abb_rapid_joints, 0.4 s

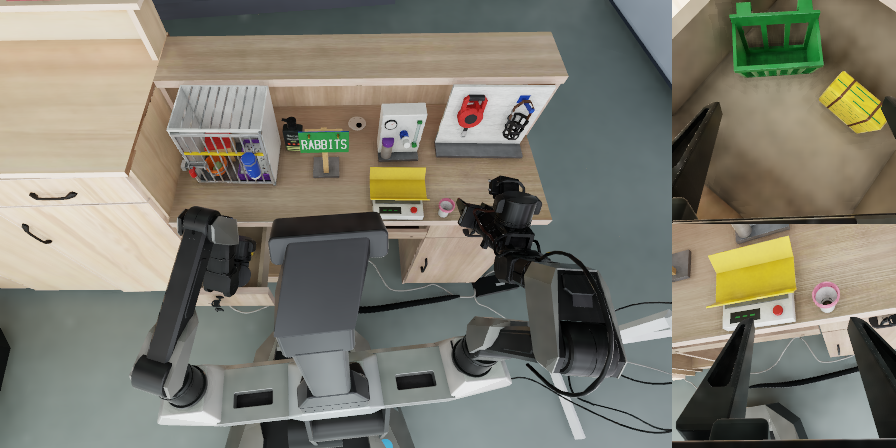R joints -9 70 -18 -27 8 12, 285 -351 269, 84 0 -54, -16 -96 -25, 55. L joints -21 156 -31 -78 42 -40, 351 289 -20, 64 43 -63, 57 -82 2, 97. Camera -109 -16 997, 46 -3 -89, -10 -100 -2
T_ROB_R: MoveAbsJ [-8.7,69.6,-17.9,-26.5,8.3,12.4], vmax, fine, tool0;
T_ROB_R: g_MoveTo 54.8;
T_ROB_L: MoveAbsJ [-21.2,155.7,-31.3,-77.8,42.1,-40.2], vmax, fine, tool0;
T_ROB_L: g_MoveTo 97.4;

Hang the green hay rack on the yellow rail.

T_ROB_R: g_MoveTo 54.7;
T_ROB_L: MoveAbsJ [-20.9,156.8,-31.4,-77.4,42.6,-41.6], vmax, fine, tool0;
T_ROB_L: g_MoveTo 98.1;
